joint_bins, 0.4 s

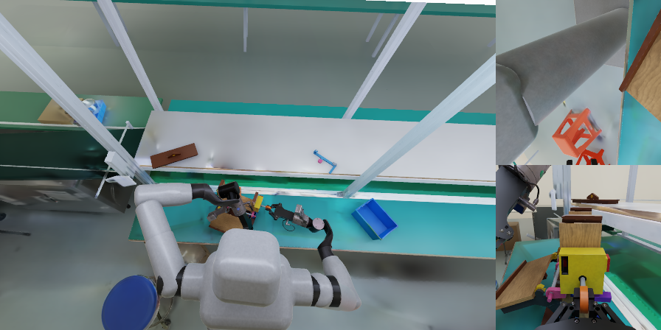R joints -8 37 -14 -89 36 -18 61, 351 -95 142, 29 96 3, 96 -29 0, 9. L joints -94 31 110 -106 98 -49 47, 200 -16 189, -58 -42 -70, 79 -8 -61, 24. Camera 12 8 1196, 49 1 -87, 6 -100 2

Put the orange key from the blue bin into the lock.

131 132 120 127 131 126 122 0 128 128 128 128 128 128 128 92
